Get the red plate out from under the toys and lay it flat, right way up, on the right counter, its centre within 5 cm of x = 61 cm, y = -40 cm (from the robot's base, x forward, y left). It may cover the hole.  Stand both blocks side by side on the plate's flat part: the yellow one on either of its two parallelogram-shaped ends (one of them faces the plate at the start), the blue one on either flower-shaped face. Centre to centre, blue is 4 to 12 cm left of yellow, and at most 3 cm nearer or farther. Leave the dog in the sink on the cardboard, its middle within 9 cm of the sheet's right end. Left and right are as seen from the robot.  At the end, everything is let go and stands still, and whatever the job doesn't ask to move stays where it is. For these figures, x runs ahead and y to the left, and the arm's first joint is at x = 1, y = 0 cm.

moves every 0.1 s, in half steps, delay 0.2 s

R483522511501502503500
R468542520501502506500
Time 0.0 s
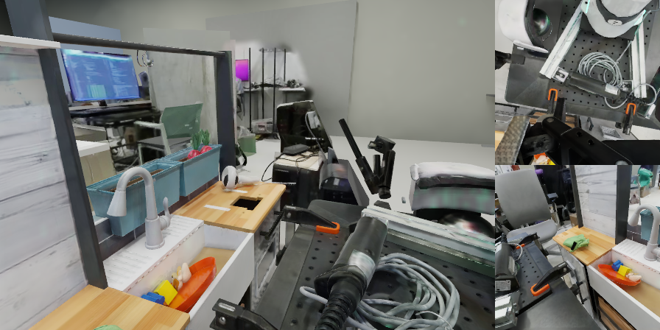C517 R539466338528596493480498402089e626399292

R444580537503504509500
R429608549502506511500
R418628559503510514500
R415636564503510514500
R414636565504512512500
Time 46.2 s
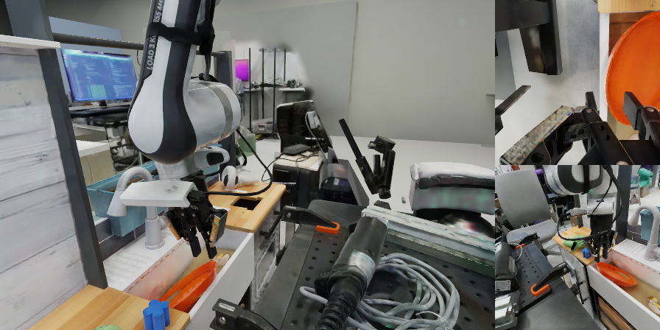C517 R478585376519598498411518543035e520426336

R482496519504506508500
R482496519504504508500
R482496519504504508500
R486498517503502507500
R491500513
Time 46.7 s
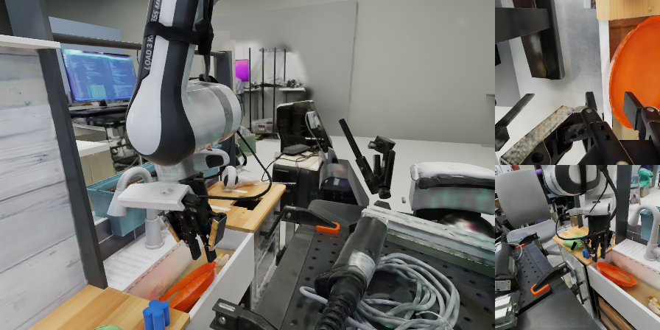C517 R477585376518598499413516546035e520426336

R496500509
R498502506
hold
hold
hold
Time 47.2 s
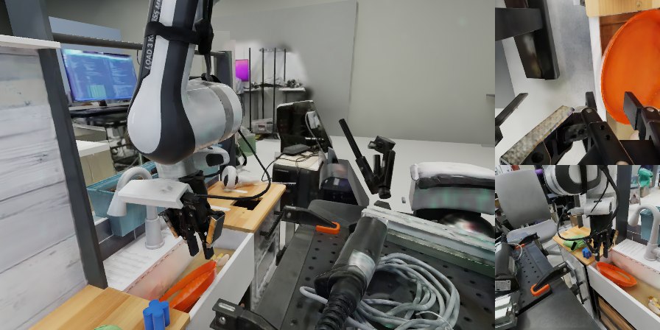C517 R476585377516599500413514547035e520426336

hold
hold
hold
hold
R501526496501500498500
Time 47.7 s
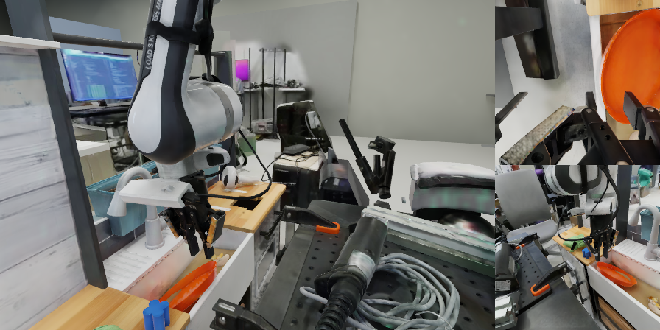C517 R476585378516599500412514546035e520427336

R503548492502500497500
R506568492
R506580494
R504576498
R502566501
R496554502
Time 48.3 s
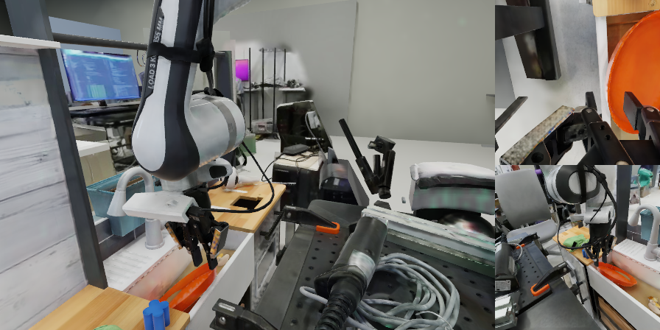C517 R478592376517599500412515546035e518430337

R496544502
R493530503
R493520500
R493514500
R493510500
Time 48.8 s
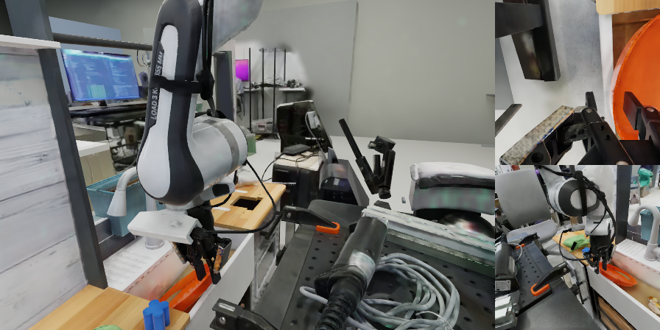C517 R479599377518598500412515546035e515437338

R496510499
R496510499
R497510498502502501466
R497508501502502501466
R498506499502502501469
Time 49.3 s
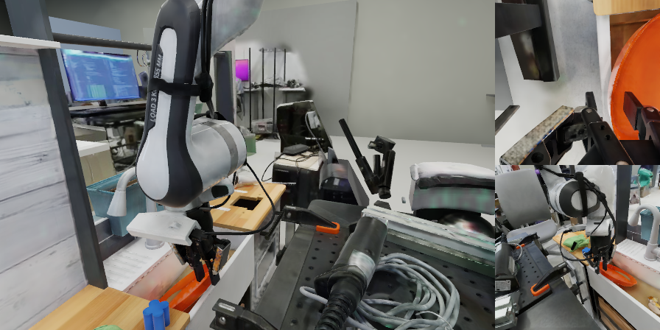C517 R479600377517599501412515546032e515438338

R500502500501502498478
R500498500501502498488
R504498498
R507500497
R507500497
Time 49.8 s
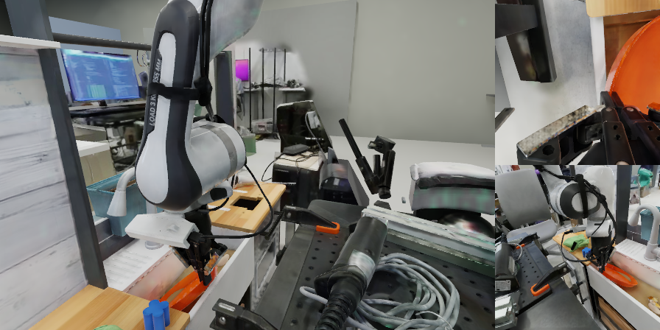C517 R477601377516599501412514546004e514438338

R508500498
R508500498
R508500498
R508500498
R508500498
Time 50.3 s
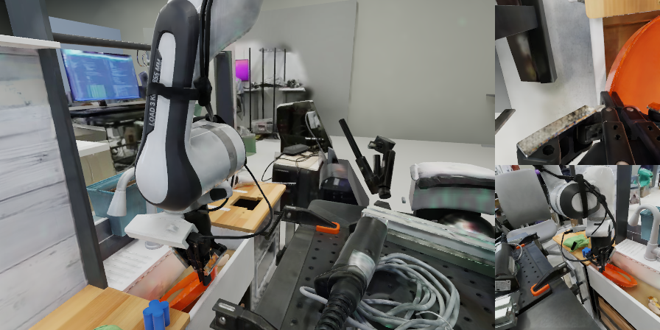C517 R478601377516599501413514547004e514438338

R507500500
R506500499
R506500499
R506500499
R506500499
R506500499
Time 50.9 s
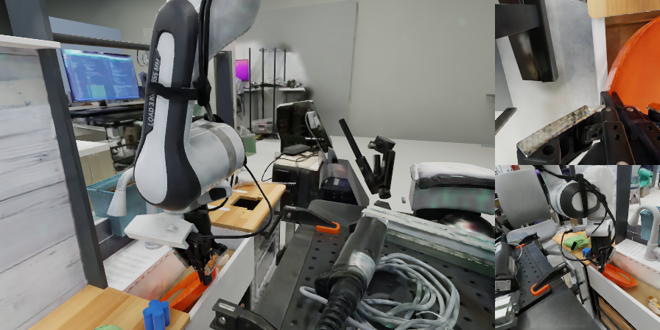C517 R478600377517598501413515547004e515437337

R506500499
R513476502502502501497
R522450503503504502497
R533416512510518507497
R539386521517530511497
R535374535526546519497
R522372543535556528497
R512382551540562531497
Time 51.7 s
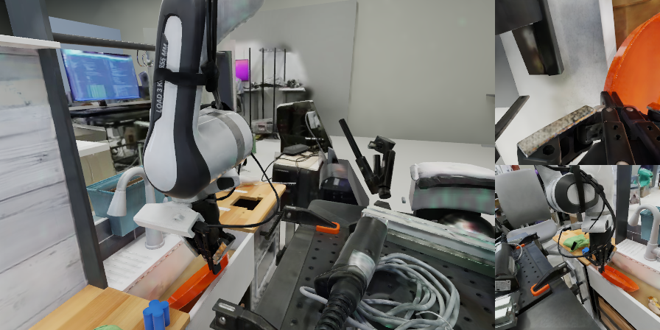C517 R483594380519598504418513555004e516433334

R507394555543564533498
R503414569543564533498
R499428581545564534498
R497456606545564534498
R494478628546562533498
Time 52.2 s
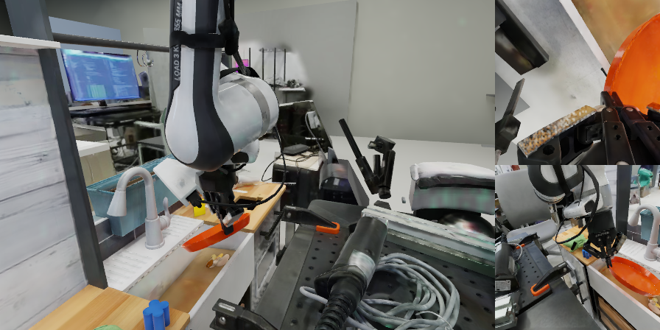C517 R489577392512597522445488583003e518423324

R493506649545560530497
R486524663544556527497
R479536670544552527497
R472542673544550527497
R470556669541544525497
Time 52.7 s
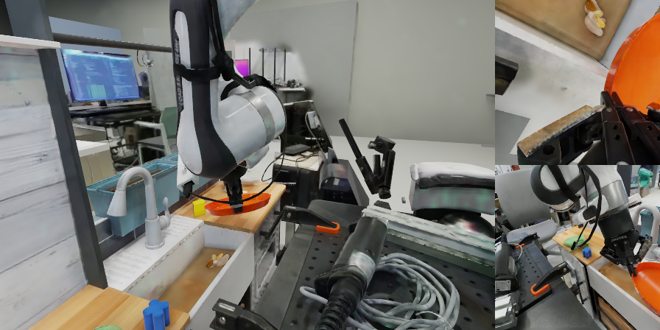C517 R494575412512591539486462592003e513432320

R470568662536536521498
R467584629526522515497
R467596601517510511498
R465584563511502509498
R466566540506498509498
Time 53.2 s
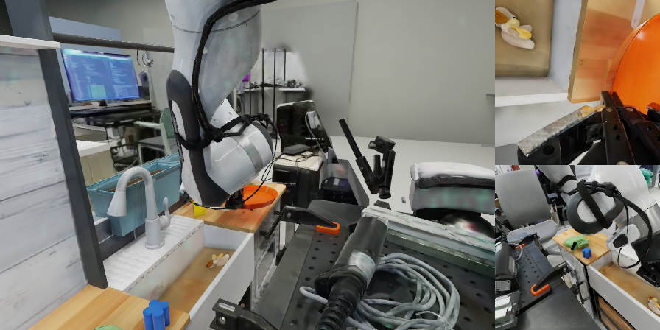C517 R495588439517583553514445582003e506458324

R466546523505498511498
R464530515503498509498
R466514511502498511498
R469506511501498510498
R472500510501498510498
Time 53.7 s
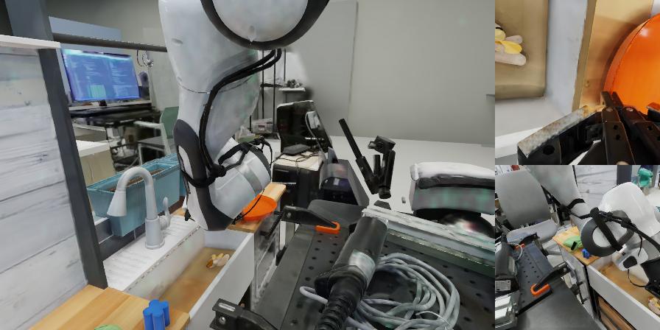C517 R494598442517582555515443581003e506470327

R475500510502498508498
R476500508502498508498
R478500507502498508498
R481500507500498507498
R487500506501498506498
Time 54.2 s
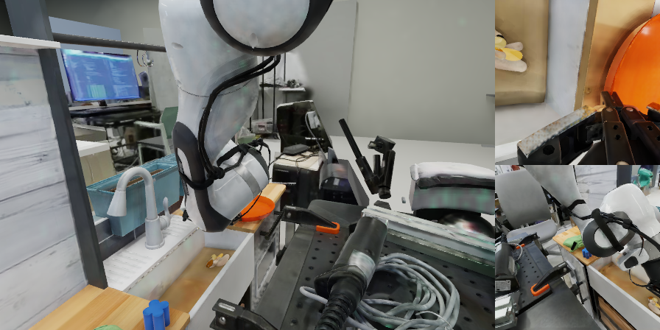C517 R492598443516582555516443580003e506471328

R492498504
R496498502
hold
hold
hold
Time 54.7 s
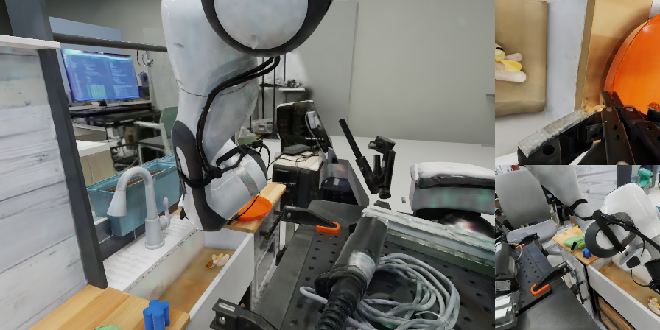C517 R490598444514582556517443580003e506471329

hold
hold
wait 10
R502496501500500500516
R504494505500500500516
R504494505500500500514
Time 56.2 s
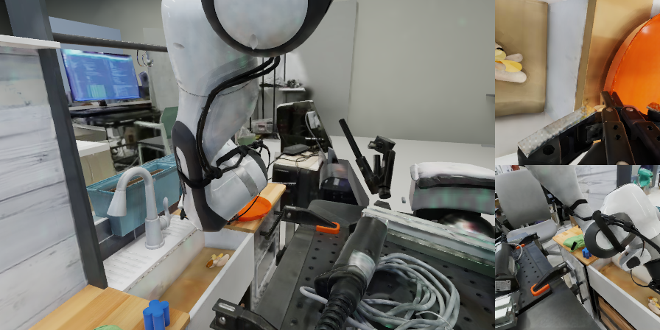C517 R490598444514582556516443580005e506471329

R502494504500500500505
R500472493
R496450481
R490426457497494498500
R485410435494488494500
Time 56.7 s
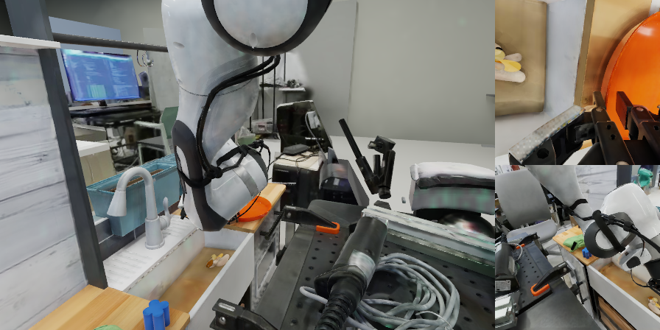C517 R490597444513582556516442580019e506470328

R480414403487468487500
R478426378482450481500
R478440363475438476506
R478448356472432474506
R478450356472428474508
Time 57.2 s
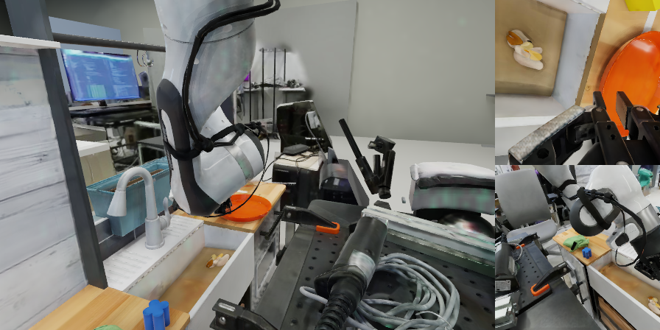C517 R484585429508584553494447585020e506454322

R477448358472428474500
R473454353472426474507
R470460349473426472505
R468470342473428472510
R468482338473432472506
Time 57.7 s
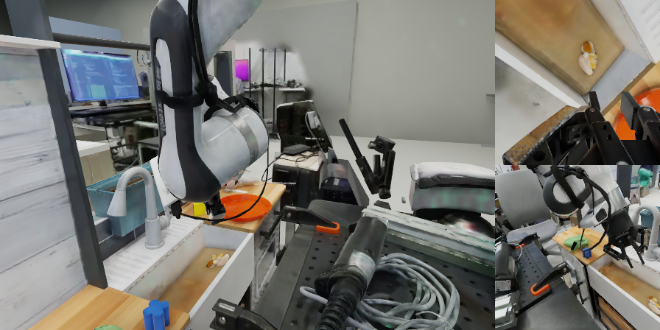C517 R476578403499591541448465578033e511434318

R465494338475436472513
R463502342477440473507
R463510349480444475514
R463514356480446475507
R469514376484454477511
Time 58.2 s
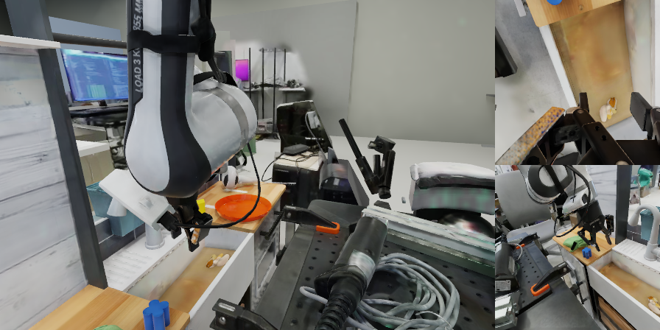C517 R467578374498596527418483555048e516425312

R469514398487460480505
R476510431492470483506
R482510455495478485500
R494506484499488487500
R501506503499494490500
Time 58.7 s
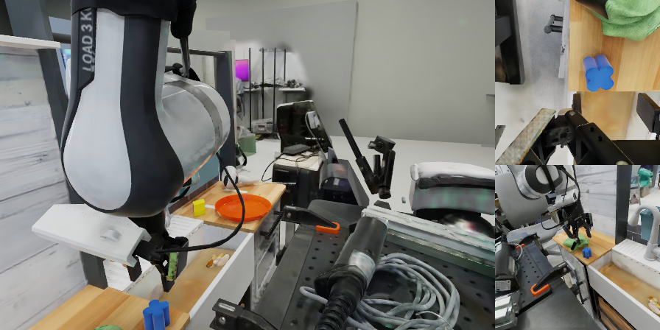C517 R459580348501599517404496529062e517423307

R505506515501498491500
R507506519503500492500
R507506519503502492500
R507506519503502492500
R504506519502502494500
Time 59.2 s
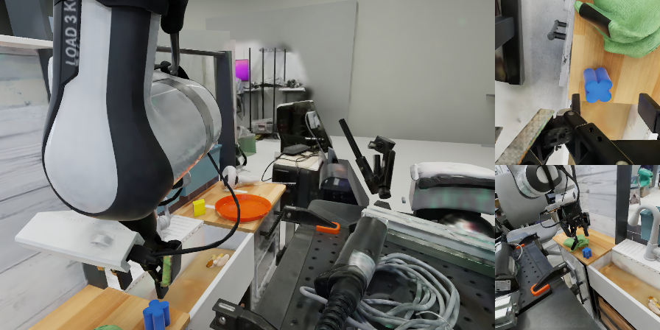C517 R459580346502599516403498525062e517423307

R502506516
R501506510
R499506504
R498506499
R498504496
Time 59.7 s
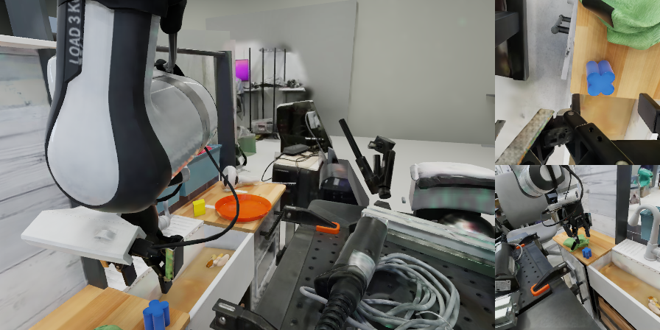C517 R459580349505599516403501526062e516423308

R498502496
R498500496
R501498496
R501498496
hold
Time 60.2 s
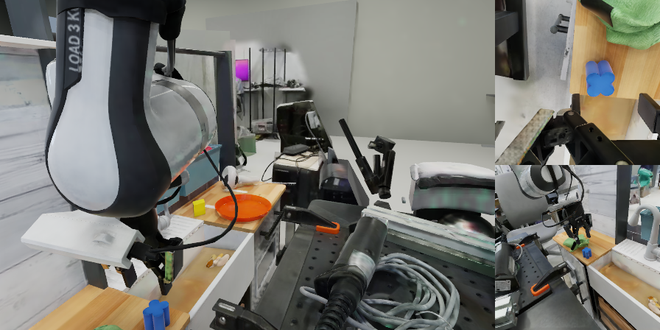C517 R459581349505598517404501526062e516424308

hold
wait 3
R505522503500494500500
R508548506500486500500
R508566510500486500500
R502578511501488503500
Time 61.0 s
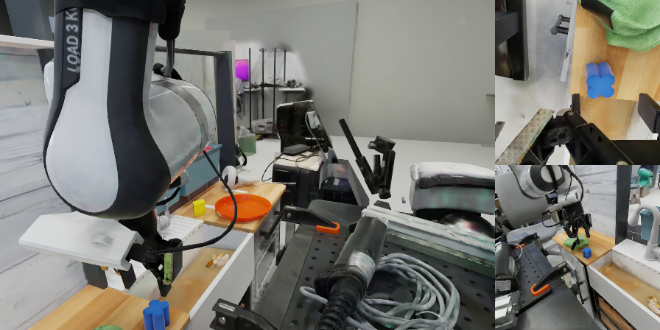C517 R460582348506598517403501525062e515426308

R496574514499492504500
R490566515499492504500
R487552513498494503500
R485544512498494503500
R484530506498496503500
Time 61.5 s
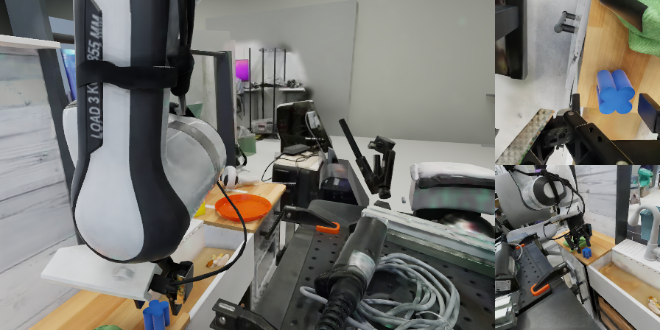C517 R462593350506598518402502522062e511433309

R485520505497496505500
R487512501497496505500
R487508501497496505500
R489506502498496503500
R490506501498496503500
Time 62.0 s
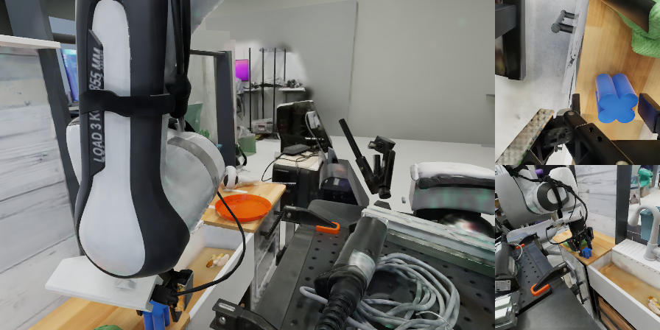C517 R462596350506598518402502522062e510436310

R492506502498496503460
R494506501499498502460
R497506501499500502460
R498502499500500500460
R499502497500500500461
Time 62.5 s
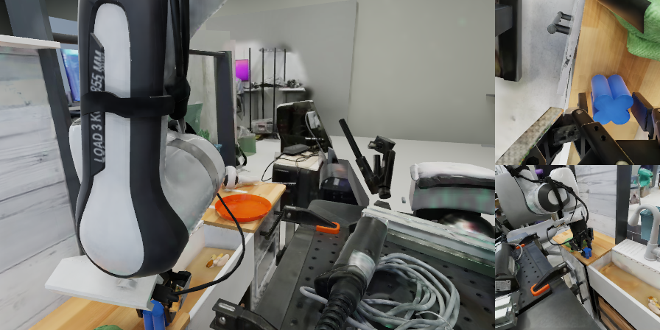C517 R460597351504598517402501520045e510437311

R502500497500500500465
R502500497500500500465
R502500497500500500465
hold
hold
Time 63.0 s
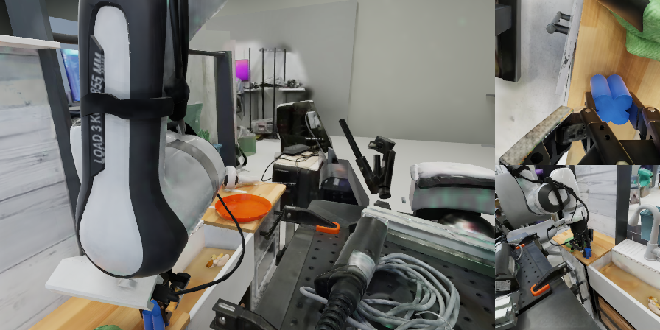C517 R460597351504598517402500520036e510437311

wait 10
R504474505
R505446511
R514414533
R520384556
R535396600
R550418631
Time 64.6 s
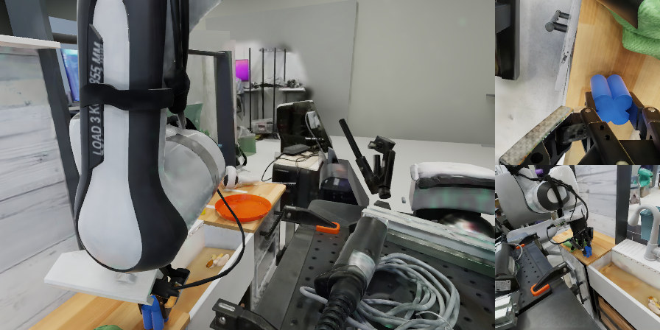C517 R460592353502598518402499519036e511434313

R562446653
R565466667
R562474668
R552476664
R540478661
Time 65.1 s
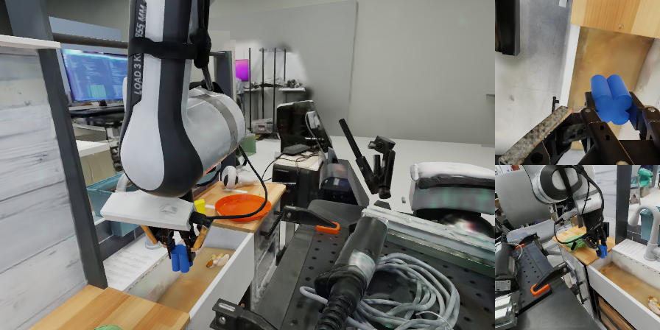C517 R470584381504598519402500520036e516427325

R536478663
R535482665
R537488668
R538492671
R538496674
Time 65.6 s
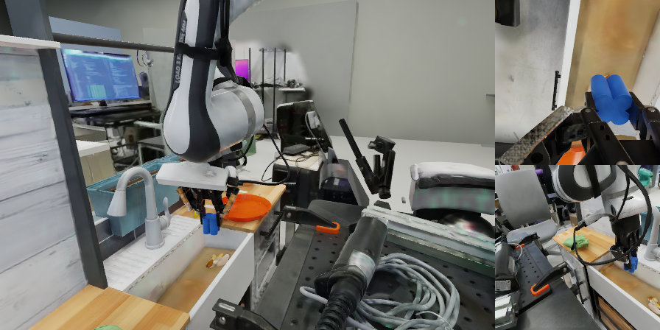C517 R480580410503598518402499521036e522429343

R537496676
R538498678
R535516669
R533536661
R524562626
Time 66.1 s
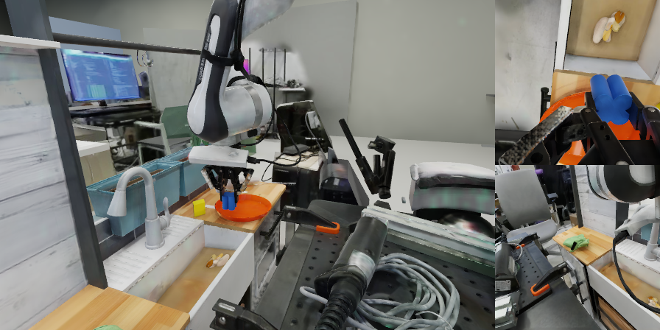C517 R488580440503598518402499521036e528436358

R515584596
R504580563
R496566538
R494542527
R493522524
